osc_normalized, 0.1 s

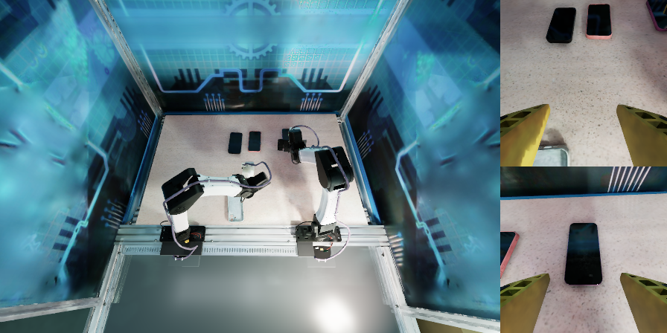R 481 -224 55, 76 -3 -65, -3 -100 0, 92. L 263 17 64, 70 3 -71, 1 -100 -4, 85. Camera -191 -5 972, 50 1 -87, 0 -100 -1

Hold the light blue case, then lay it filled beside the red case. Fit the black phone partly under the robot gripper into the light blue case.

[0.000, 0.000, 0.000, 0.000, 0.000, 0.000, -1.00, -0.071, 0.010, 0.006, -0.005, 0.003, 0.001, -0.93]
